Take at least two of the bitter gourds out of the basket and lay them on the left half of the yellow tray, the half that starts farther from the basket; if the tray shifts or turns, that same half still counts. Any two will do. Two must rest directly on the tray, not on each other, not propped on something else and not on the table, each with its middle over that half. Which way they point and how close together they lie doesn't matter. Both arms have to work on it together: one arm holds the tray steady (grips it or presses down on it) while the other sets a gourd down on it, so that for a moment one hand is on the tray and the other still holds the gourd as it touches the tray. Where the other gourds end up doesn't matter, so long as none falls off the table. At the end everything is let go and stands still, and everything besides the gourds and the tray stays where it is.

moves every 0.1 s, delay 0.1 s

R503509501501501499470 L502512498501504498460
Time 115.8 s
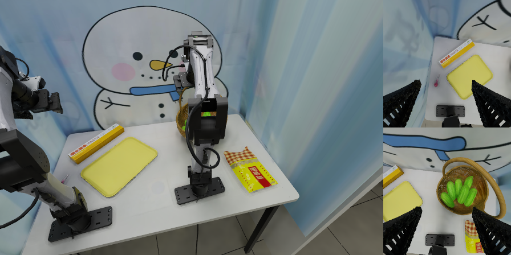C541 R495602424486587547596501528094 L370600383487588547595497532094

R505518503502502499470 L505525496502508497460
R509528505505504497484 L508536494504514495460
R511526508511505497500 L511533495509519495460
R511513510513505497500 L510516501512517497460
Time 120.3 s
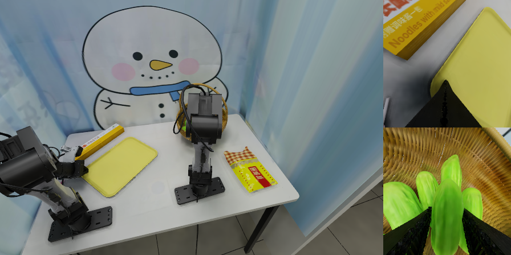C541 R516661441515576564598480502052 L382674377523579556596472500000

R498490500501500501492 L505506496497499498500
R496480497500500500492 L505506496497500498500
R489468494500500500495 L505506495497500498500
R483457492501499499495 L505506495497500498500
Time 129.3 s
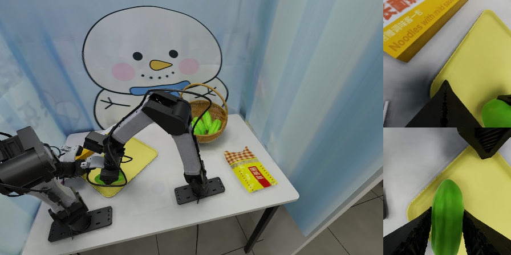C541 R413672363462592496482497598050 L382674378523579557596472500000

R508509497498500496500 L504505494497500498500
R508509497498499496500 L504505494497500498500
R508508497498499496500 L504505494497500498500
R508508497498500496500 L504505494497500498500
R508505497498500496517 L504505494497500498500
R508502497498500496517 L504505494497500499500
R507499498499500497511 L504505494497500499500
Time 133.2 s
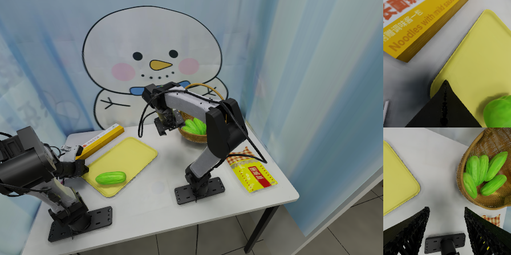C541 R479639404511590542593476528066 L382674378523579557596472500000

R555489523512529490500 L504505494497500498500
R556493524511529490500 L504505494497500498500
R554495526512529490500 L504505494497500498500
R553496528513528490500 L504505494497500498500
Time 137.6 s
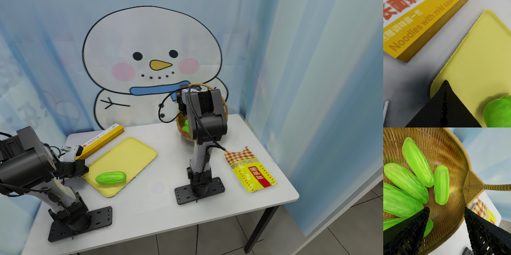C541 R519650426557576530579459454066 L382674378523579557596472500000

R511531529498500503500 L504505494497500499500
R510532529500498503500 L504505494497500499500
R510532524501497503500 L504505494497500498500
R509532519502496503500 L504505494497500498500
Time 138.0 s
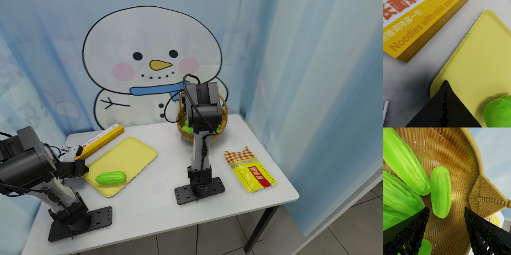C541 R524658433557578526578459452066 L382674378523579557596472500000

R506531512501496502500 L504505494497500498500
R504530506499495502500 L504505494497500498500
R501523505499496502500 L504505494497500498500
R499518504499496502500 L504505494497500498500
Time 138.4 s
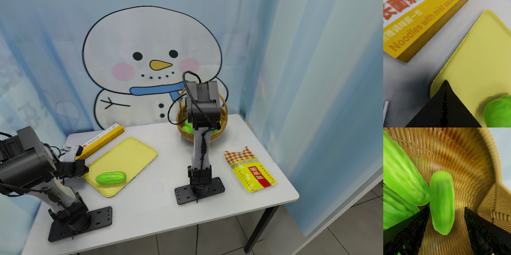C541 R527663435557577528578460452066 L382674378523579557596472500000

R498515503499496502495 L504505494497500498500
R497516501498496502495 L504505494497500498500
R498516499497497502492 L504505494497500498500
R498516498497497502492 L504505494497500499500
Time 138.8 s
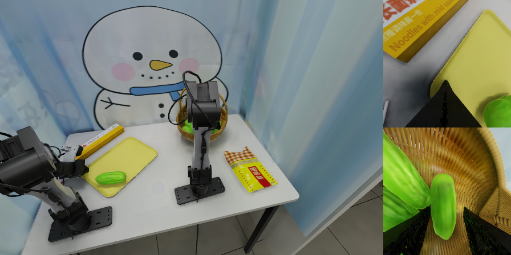C541 R527663436556577529579461452060 L382674378523579557596472500000

R499514498497498501492 L504505494497500499500
R499509499498498501492 L504505494497500498500
R496493500500499501492 L504505494497500498500
R493480499501500500492 L504505494497500498500
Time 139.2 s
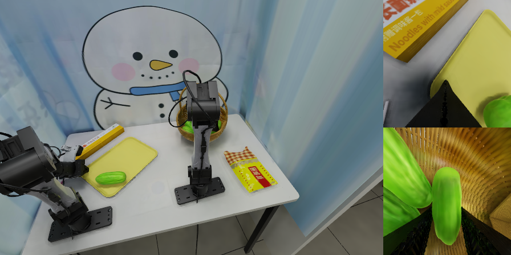C541 R526667435555579528580460455049 L382674378523579557596472500000

R486469496501499500492 L504505494497500498500
R480458494501499499495 L504505494497500498500
R472450493503493496495 L504505494497500498500
R470448490504489493506 L504505494497500498500
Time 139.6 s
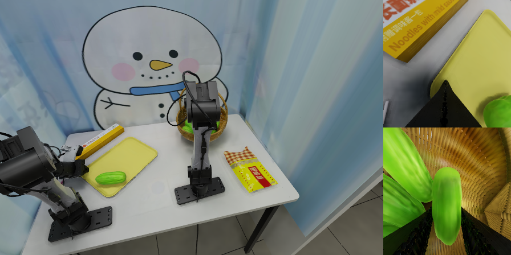C541 R521660435553579531582461459049 L382674378523579557596472500000

R468450484503485491500 L504505494497500498500
R468450482502482489500 L504505494497500499500
R465452480501480490500 L504505494497500499500
R464453480500478491500 L504505494497500498500
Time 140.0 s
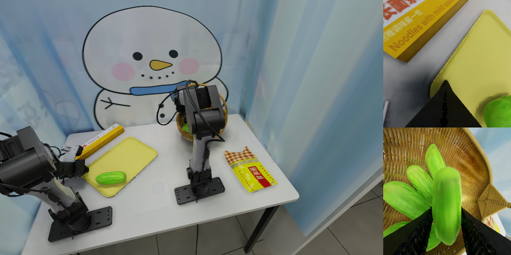C541 R508650431548576544588459475049 L382674378523579557596472500000

R475461483500484493500 L504505494497500498500
R487468488500490494500 L504505494497500498500
R496476490500495494500 L504505494497500498500
R497479491500496495500 L504505494497500498500
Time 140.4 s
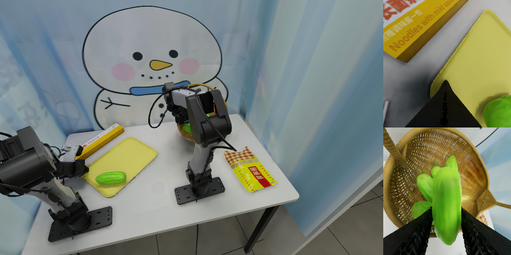C541 R500644428543576549589456490049 L382674378523579557596472500000

R496478493502496496500 L504505494497500498500
R496476494503496496500 L504505494497500498500
R496476495503496497500 L504505494497500498500
R498477495504497497500 L504505494497500499500
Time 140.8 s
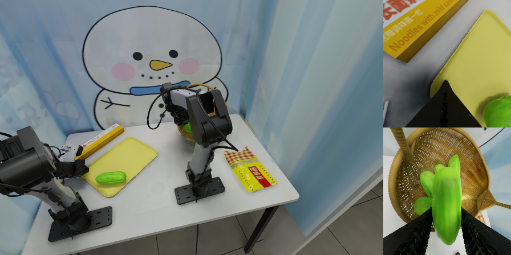C541 R498644427541576550589455495049 L382674378523579557596472500000

R501478496504499497500 L504505494497500499500
R502479496504499497500 L504505494497500498500
R503480497503500497500 L504505494497500498500
R502481497503500497500 L504505494497500498500
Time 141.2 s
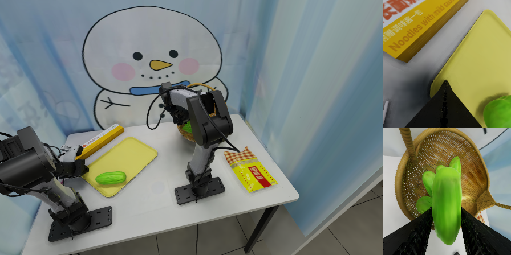C541 R497643426541576550589455496049 L382674378523579557596472500000

R502481497504500497500 L504505494497500498500
R503483498504500498500 L504505494497500498500
R504489498502501498500 L504505494497500498500
R503495499 L504505494497500498500
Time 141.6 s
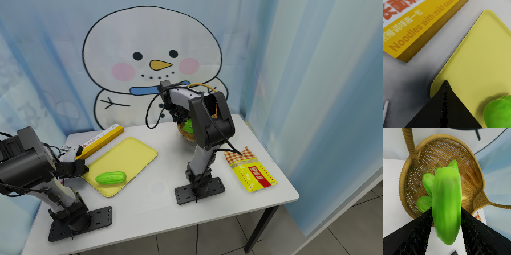C541 R497638426541574553589454495049 L382674378523579557596472500000

L504505494497500498500
R500502500 L504505494497500499500
R499503500 L504505494497500499500
R499503501 L504505494497500498500
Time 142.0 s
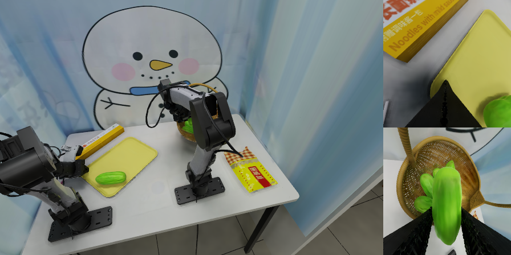C541 R498638426543573553588453495049 L382674378523579557596472500000

R499503501 L504505494497500498500
R499502501 L504505494497500498500
R499502501 L504505494497500498500
R499502501 L504505494497500498500
R499502501 L504505494497500498500
L504505494497500498500
L504505494497500498500
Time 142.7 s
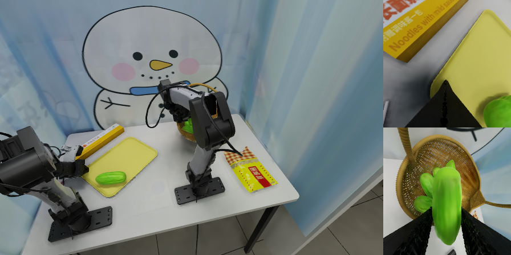C541 R498638426543574552588452495049 L382674378523579557596472500000

L504505494497500499500
R489494493501496502500 L504505494497500499500
R478488486501492503500 L504505493497500498500
R468486480500487503500 L504505494497500498500
R466484475499485505500 L504505494497500498500
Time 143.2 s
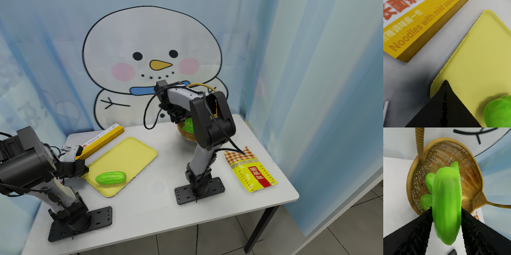C541 R491637423538574556588453502049 L382674378523579557596472500000

R470486475498486505500 L504505494497500498500
R469492474496485505500 L504505494497500498500
R466497474495483506500 L504505494497500498500
R471499477494485505500 L504505494497500498500
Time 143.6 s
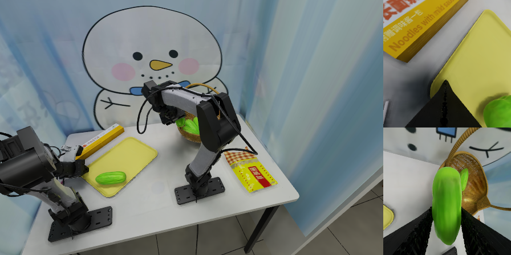C541 R480634417526575561588455518049 L382674378523579557596472500000

R470501477494483506500 L504505494497500498500
R467502477493481506500 L504505494497500499500
R473502480494483506500 L504505493497500499500
R471504480493481506500 L504505494497500498500
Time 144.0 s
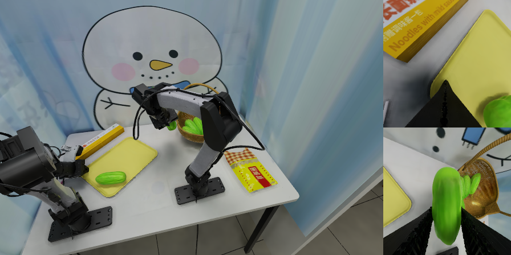C541 R471635411514579560585459534049 L382674378523579557596472500000

R467506480492478506500 L504505494497500498500
R459509477491474507500 L504505494497500498500
R454511478491472508500 L504505494497500498500
R452513479491471508500 L504505494497500498500
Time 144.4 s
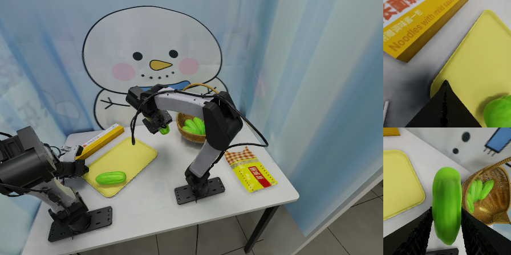C541 R462636405500583555578465552049 L382674378523579557596472500000

R452516479491471508500 L504505494497500498500
R451520478490470507500 L504505494497500498500
R451523478489469506500 L504505494497500499500
R450524477489469507500 L504505494497500499500
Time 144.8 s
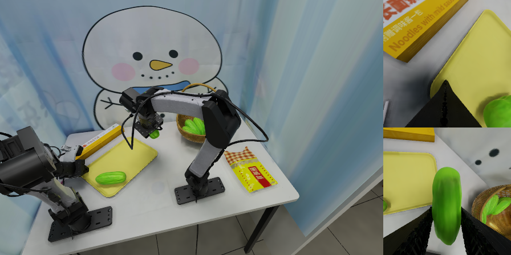C541 R450639400483587547564473572049 L382674378523579557596472500000

R450524477489469507500 L504505494497500498500
R449524475489469508500 L504505494497500498500
R449524475489469508500 L504505494497500498500
R460518480492475508500 L504505494497500498500
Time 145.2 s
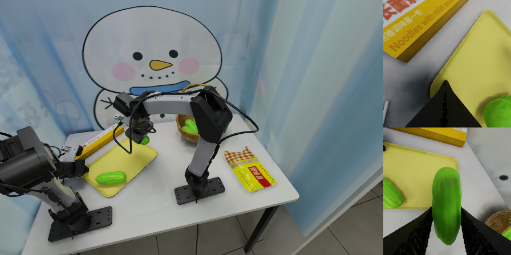C541 R439646395472590532544482588049 L382674378523579557596472500000

R460517480492476509500 L504505494497500498500
R457516479492475509500 L504505494497500498500
R460517480493477508500 L504505494497500498500
R458519479493477508500 L504505494497500498500
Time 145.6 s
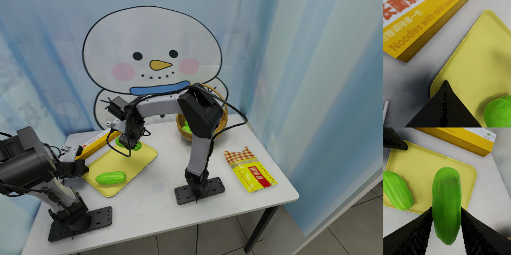C541 R430653391466592520528490596049 L382674378523579557596472500000

R455515479493478510500 L504505494497500499500
R454514480493478511500 L504505493497500499500
R452516481494481511500 L504505494497500498500
R452517481495485511500 L504505494497500498500
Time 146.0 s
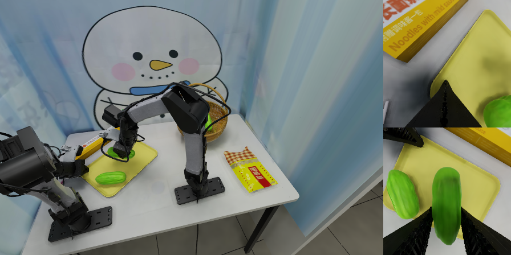C541 R422661386463593509513496599049 L382674378523579557596472500000

R458511484497488511500 L504505494497500498500
R464513486497491510500 L504505494497500498500
R468514489498493510500 L504505494497500498500
R473515491498494509500 L504505494497500498500
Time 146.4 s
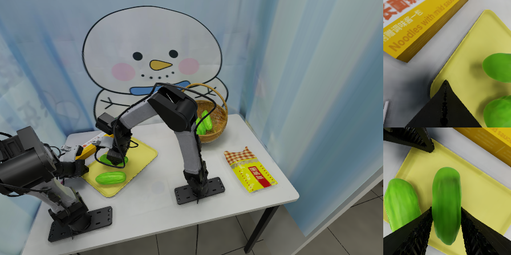C541 R414668383460592506507497600049 L382674378523579557596472500000

R478516492497495508500 L504505494497500498500
R485509493497496507500 L504505494497500498500
R489506493497496506500 L504505494497500499500
R493505492496497505500 L504505494497500499500
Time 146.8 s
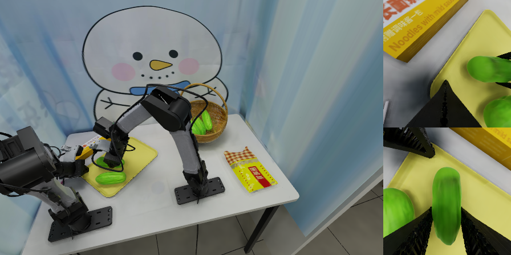C541 R410671384457590506506496600049 L382674378523579557596472500000

R495506491496497504500 L504505493497500498500
R496506491496496504516 L504505494497500498500
R497505491495496503516 L504505494497500498500
R498505491496497502511 L504505494497500498500
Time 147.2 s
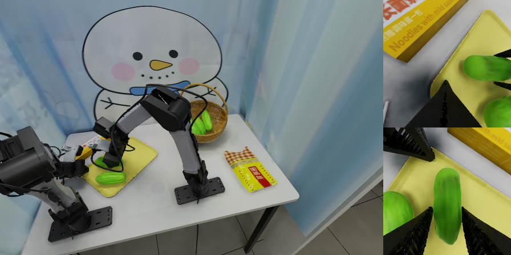C541 R409671383455589505505497600063 L382674378523579557596472500000

R498502493497497502500 L504505494497500498500
R498490496499498504500 L500502497499500501500
R497479498501499506500 L496498501502500503500
R499462499503499510500 L492489506506500507500
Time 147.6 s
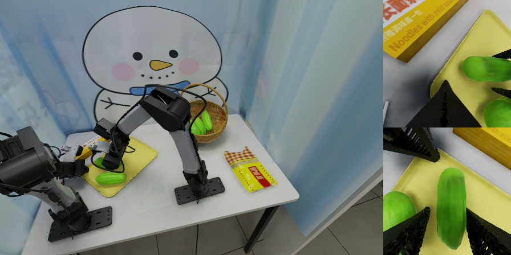C541 R409672382454589502504500600064 L382674378523579557596472500000

R501446499505499514500 L488481510510500511500
R503438498506499516500 L488471510514500514500
R505440498506499516500 L488461511517500516500
R506461498504499510500 L490461511517501514500
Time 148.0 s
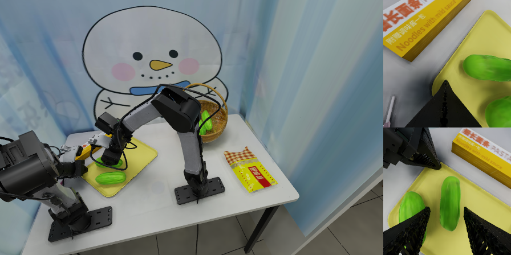C541 R410658381443582506504496600064 L381671378515577562598481500000

R504478499503500506500 L493468509513501511500
R502488500502500503500 L497476506510501507500
R502490500 L499479504508501506500
R500487501502500503500 L499479503508501506500
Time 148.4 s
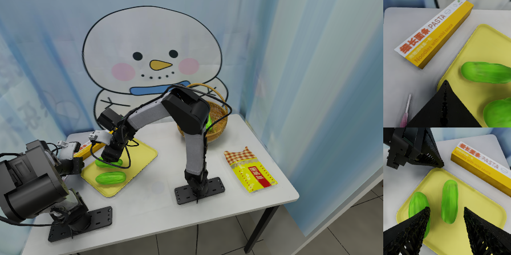C541 R411656380441581506504495600064 L380666379509573568599489499000

R500487501502500503500 L500480503507501505500
R500487501502500503500 L500484503506502503500
R500490501 L500487503504502502500
R500495501 L500489503504502501500
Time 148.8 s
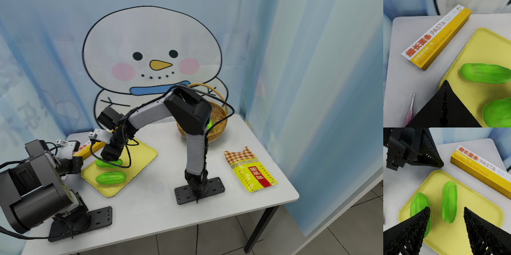C541 R411653380439579507504494600064 L379664379507571570600492499000

L500488504504502501500
L499488504505502502500
L499488504505501502500
L499488505505502502500
